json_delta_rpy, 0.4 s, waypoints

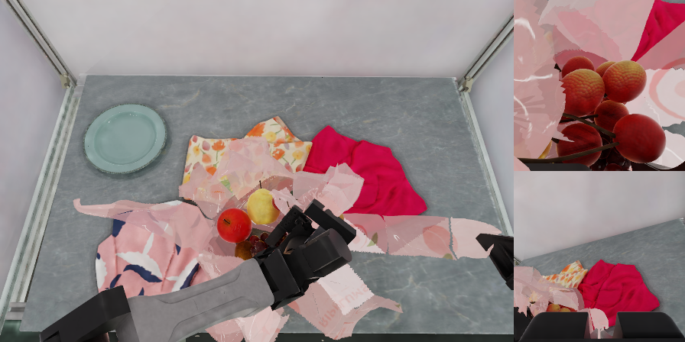R 207 -323 283, 88 29 -38, 12 -90 -41, 2. L 252 -60 72, 62 -29 -73, -58 -79 -19, 74. Camera 74 25 801, 43 0 -90, 1 -100 0

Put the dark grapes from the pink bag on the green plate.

{"right": {"position": {"x": 0.0, "y": 0.0, "z": -0.3}, "grip": 0.00}, "left": {"position": {"x": -2.2, "y": 3.1, "z": -5.3}, "rotation": {"roll": 1.1, "pitch": 0.5, "yaw": -0.5}, "grip": 0.99}}
